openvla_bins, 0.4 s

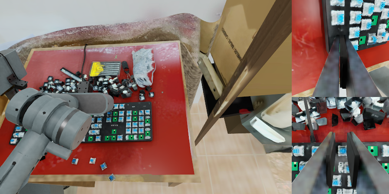R -162 18 537, -1 1 100, 100 -1 1, 14. L -408 38 562, 8 81 58, -3 58 -81, 0. Camera 505, -8 -49 -87

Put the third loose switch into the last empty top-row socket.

119 146 96 130 133 132 57 128 128 128 128 128 128 0
